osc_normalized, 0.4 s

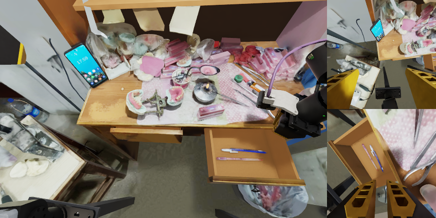R 292 -259 223, -1 16 -99, 92 -37 -7, 16. L 279 347 454, 46 -2 -89, -4 -100 0, 93. Camera 108 12 612, 48 11 -87, 12 -99 -6

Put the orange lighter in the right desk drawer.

[0.672, -0.016, 0.091, 0.033, -0.071, -0.395, 0.21, 0.000, 0.000, 0.000, 0.000, 0.000, 0.000, -1.00]
